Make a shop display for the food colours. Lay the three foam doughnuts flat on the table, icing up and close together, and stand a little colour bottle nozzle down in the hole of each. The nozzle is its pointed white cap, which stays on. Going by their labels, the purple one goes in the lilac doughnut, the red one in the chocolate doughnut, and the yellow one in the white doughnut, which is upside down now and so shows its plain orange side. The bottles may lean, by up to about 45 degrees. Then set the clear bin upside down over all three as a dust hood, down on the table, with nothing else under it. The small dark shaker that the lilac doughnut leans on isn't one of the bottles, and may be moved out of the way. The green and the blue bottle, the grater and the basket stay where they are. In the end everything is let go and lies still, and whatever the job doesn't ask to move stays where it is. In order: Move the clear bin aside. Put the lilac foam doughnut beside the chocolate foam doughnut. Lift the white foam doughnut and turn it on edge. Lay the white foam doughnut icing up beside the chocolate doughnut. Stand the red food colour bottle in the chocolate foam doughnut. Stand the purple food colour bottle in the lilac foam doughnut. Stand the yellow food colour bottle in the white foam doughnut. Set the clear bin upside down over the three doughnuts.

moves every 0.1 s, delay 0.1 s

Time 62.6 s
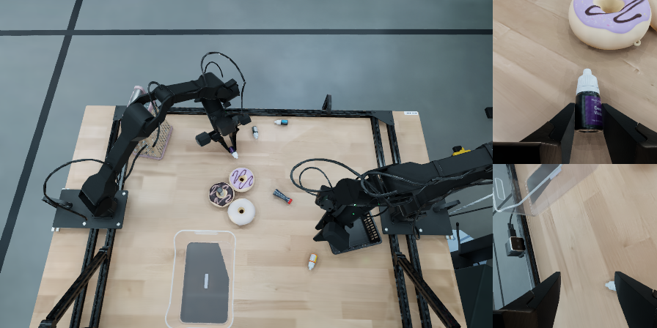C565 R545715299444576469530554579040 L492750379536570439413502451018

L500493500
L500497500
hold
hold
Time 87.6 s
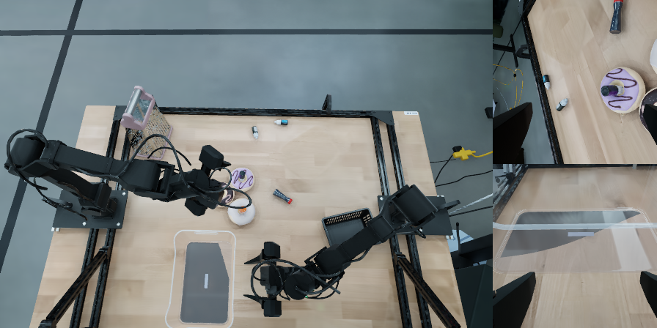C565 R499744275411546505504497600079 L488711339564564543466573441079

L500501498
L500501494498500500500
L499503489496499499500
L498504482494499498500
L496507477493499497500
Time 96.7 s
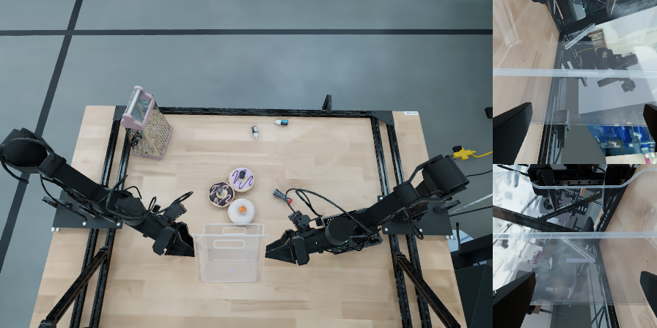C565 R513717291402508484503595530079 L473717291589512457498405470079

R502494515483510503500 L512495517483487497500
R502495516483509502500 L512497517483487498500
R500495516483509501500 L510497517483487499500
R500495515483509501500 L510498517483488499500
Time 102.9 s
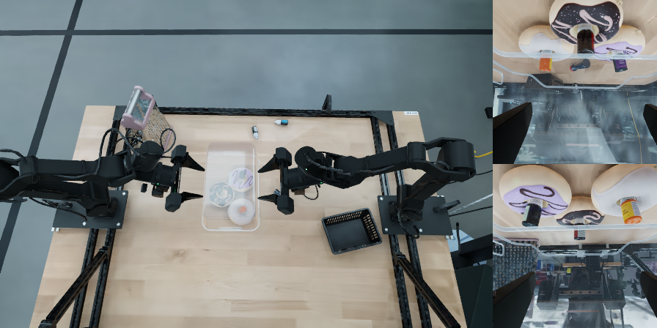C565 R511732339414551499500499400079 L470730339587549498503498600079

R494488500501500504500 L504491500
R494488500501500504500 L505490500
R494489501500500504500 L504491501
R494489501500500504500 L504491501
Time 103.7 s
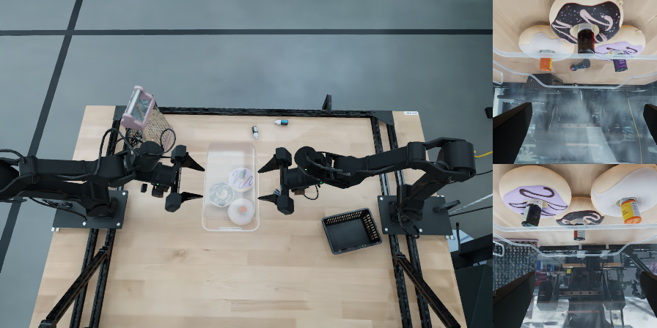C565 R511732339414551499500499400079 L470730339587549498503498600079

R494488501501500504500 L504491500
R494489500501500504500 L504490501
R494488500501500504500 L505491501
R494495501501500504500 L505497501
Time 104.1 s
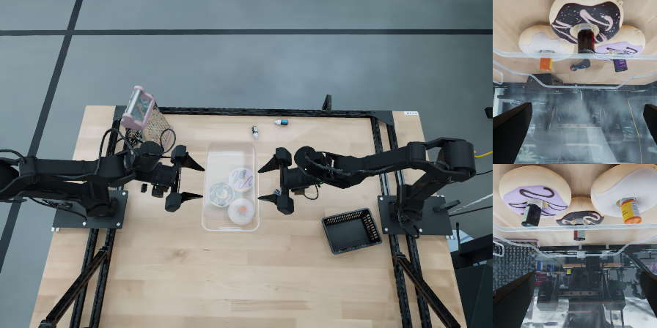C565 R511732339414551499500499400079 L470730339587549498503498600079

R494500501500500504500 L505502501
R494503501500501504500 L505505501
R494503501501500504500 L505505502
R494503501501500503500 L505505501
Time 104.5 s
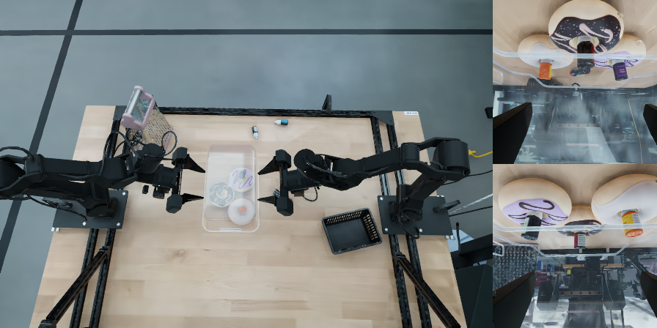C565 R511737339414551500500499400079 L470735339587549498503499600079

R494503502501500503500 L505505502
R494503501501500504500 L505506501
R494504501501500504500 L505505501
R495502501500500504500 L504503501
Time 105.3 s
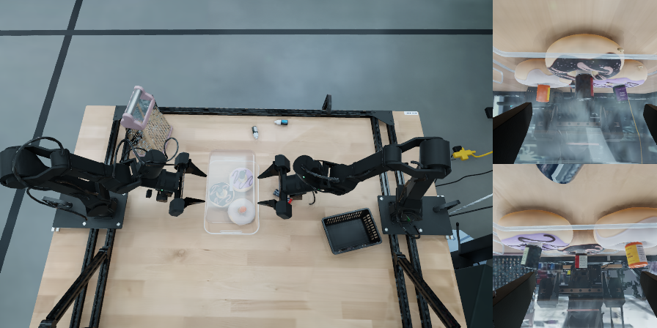C565 R511744339413548500500500400079 L470742340589546498503498600079

R505506501 L495506499
R504505501 L495505499
R508500500 L492500500
R511495499 L489496500
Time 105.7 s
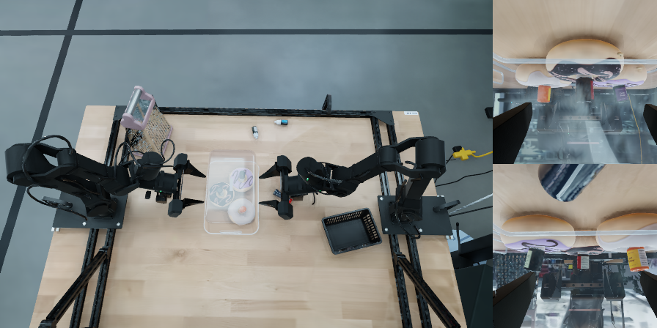C565 R513745340411546501499500400079 L468743340590544499503497600079

R513495500 L488496499
R512493500 L488494499
R512491500 L488491499
R512490500 L488492499
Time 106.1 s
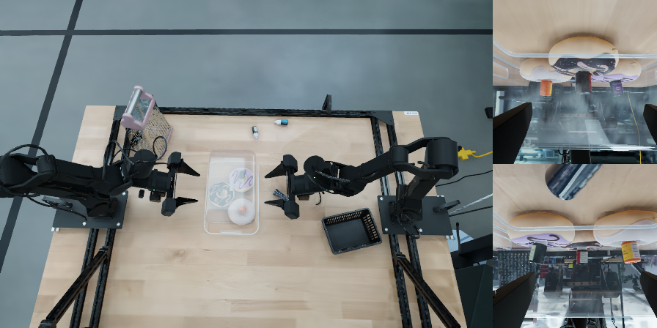C565 R518742339411546501499500400079 L464740340590544498503498600079

R510492500 L490492500
R508490500 L492490500
R506487500 L494487500
R506485500 L494486499
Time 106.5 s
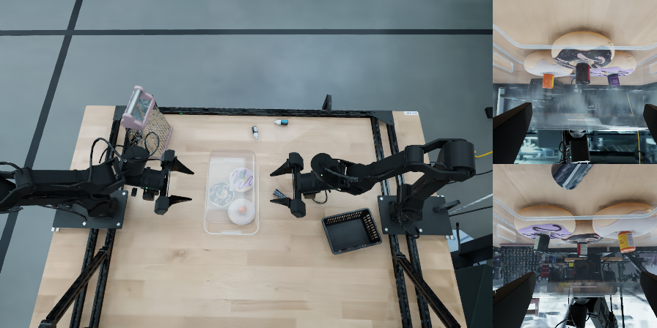C565 R521738339411546501499500400079 L460736340590544498503498600079

R506485500 L494485500
R504490499 L496490500
R502495500 L498495500
R500498500 L500498499
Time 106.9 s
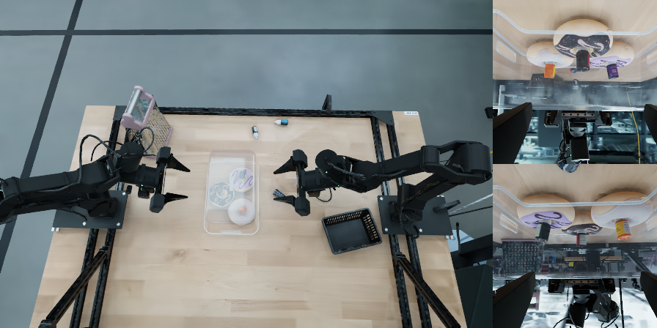C565 R523734339411546501499500400079 L459732340590544498503498600079

hold
hold
hold
hold
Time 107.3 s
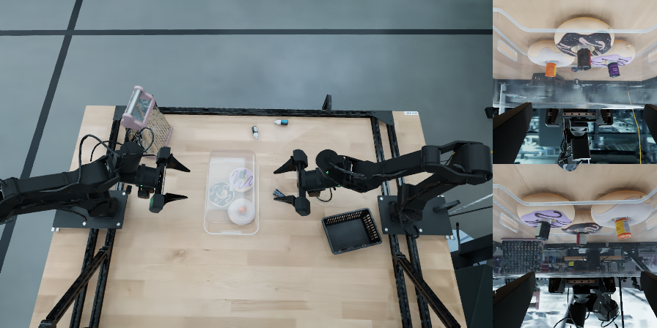C565 R523734339411546501499500400079 L459732340590544498503498600079

hold
hold
hold
hold
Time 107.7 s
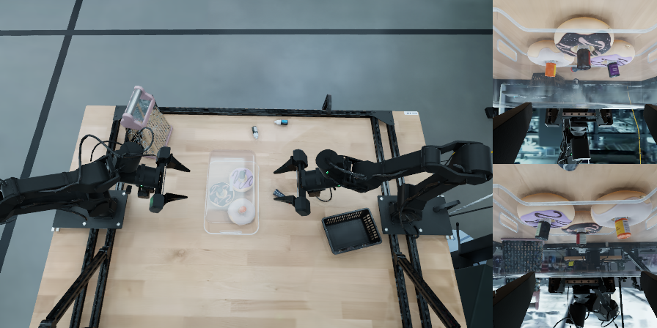C565 R523734339411546501499500400079 L459732340590544498503498600079

hold
hold
hold
hold
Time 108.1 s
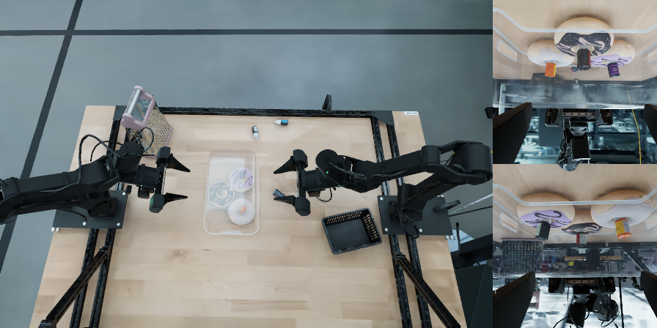C565 R523734339411546501499500400079 L459732340590544498503498600079

hold
hold
hold
hold
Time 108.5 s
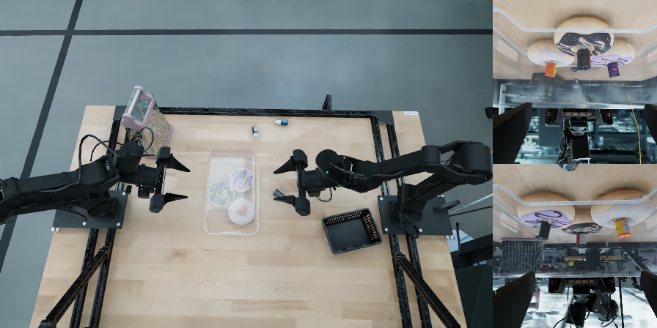C565 R523734339411546501499500400079 L459732340590544498503498600079

done
